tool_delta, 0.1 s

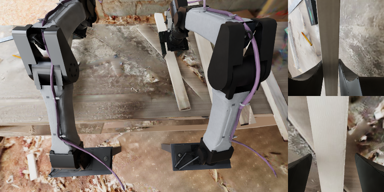R 147 545 416, -5 95 30, 98 0 17, 74. L -342 486 472, -72 62 31, 67 74 6, 24. Camera 566, 2 94 33, 100 -2 0

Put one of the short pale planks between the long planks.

R499500501500500500501 L493498502509498500476
